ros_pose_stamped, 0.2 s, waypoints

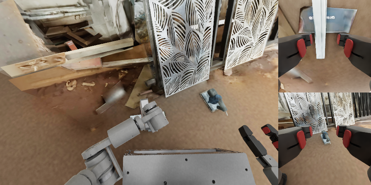R 278 -434 318, 93 2 -38, 2 -100 0, 106. L 376 142 20, 0 0 -100, -100 -9 0, 106. Camera 261 199 941, 35 -2 -94, -2 -100 2
right_pose: {position: {x: 0.2785, y: -0.4340, z: 0.3182}, orientation: {x: -0.829, y: -0.009, z: -0.559, w: 0.005}}
right_gripper: {position: 0.1060}
left_pose: {position: {x: 0.3759, y: 0.1421, z: 0.0197}, orientation: {x: -0.737, y: 0.676, z: -0.002, w: 0.001}}
left_gripper: {position: 0.1060}

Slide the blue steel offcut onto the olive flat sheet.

right_pose: {position: {x: 0.2784, y: -0.4341, z: 0.3182}, orientation: {x: -0.829, y: -0.008, z: -0.559, w: 0.005}}
left_pose: {position: {x: 0.3764, y: 0.1387, z: 0.0186}, orientation: {x: -0.730, y: 0.683, z: -0.001, w: 0.001}}
left_gripper: {position: 0.1059}
